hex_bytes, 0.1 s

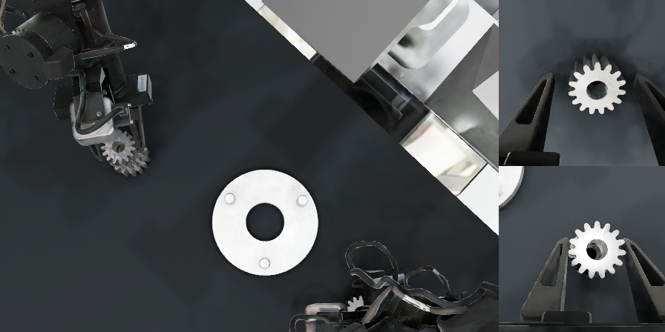R -157 778 141, 13 70 -70, -98 0 -18, 42. L 139 834 -59, -26 96 -1, -3 0 100, 62. Camera 855, 0 99 15, 100 0 0

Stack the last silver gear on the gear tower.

7FC7FD8048017F9802FFF800800806800800800548
